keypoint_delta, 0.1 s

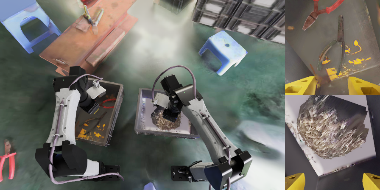R 149 700 217, 4 99 11, 41 -11 91, 60. L -243 707 235, 0 100 0, 79 0 -62, 33. Camera 877, 1 92 39, 100 -1 0

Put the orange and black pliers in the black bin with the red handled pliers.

done
